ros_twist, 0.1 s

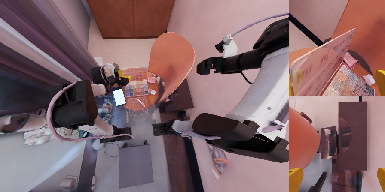R 278 -346 313, 46 1 -89, 1 -100 -1, 94. L 397 77 122, 41 -90 -16, -78 -44 45, 91. Camera 63 15 631, 30 -9 -95, -11 -99 6

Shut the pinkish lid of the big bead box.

right_twist: {linear: {x: 0.000, y: 0.000, z: 0.000}, angular: {x: 0.00, y: 0.00, z: 0.00}}
right_gripper: {position: 0.094}
left_twist: {linear: {x: -0.137, y: -0.003, z: -0.032}, angular: {x: 0.55, y: 0.00, z: -0.16}}
left_gripper: {position: 0.092}
